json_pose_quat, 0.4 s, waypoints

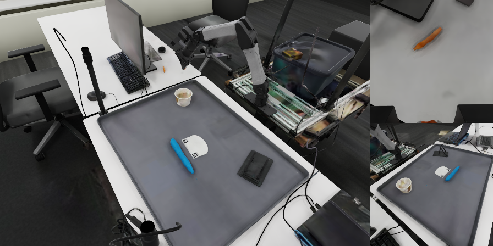R 222 -437 63, 24 -48 -84, -89 -45 1, 19. Camera 861 540 799, -38 -57 -73, -84 54 2
{"arm": {"position": [0.222, -0.437, 0.063], "rotation": [0.148, 0.819, -0.502, 0.236], "gripper": 0.019}}

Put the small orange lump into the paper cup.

{"arm": {"position": [0.219, -0.433, 0.067], "rotation": [0.147, 0.819, -0.502, 0.236], "gripper": 0.015}}
